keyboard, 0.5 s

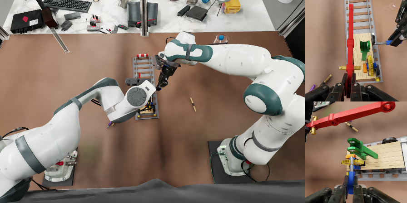R 50 918 502, -39 81 -44, -8 45 89, 11. L -62 865 401, -4 92 40, 100 3 2, 10. Camera 1117, 1 91 41, 100 -2 0

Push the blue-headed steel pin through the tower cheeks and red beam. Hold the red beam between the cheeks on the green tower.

R> x11 L> d27 f10 w6 i2 q2 l2 x10
